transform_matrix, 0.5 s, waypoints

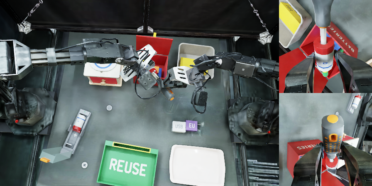R 81 -80 191, -16 63 -76, -17 74 65, 29. L 164 -23 160, 16 -47 -87, -57 67 -47, 32. Camera -182 12 923, 30 0 -95, 4 -100 1
right matrix: -0.971 -0.173 -0.164 0.081 -0.237 0.736 0.634 -0.080 0.011 0.655 -0.756 0.191; gripper: 0.029
left matrix: -0.807 -0.569 0.158 0.164 -0.568 0.675 -0.471 -0.023 0.162 -0.470 -0.868 0.160; gripper: 0.032

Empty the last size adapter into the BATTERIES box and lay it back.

right matrix: -0.972 -0.170 -0.162 0.091 -0.234 0.734 0.637 -0.074 0.010 0.657 -0.754 0.188; gripper: 0.016
left matrix: -0.810 -0.566 0.155 0.164 -0.564 0.677 -0.472 -0.023 0.162 -0.470 -0.868 0.160; gripper: 0.020
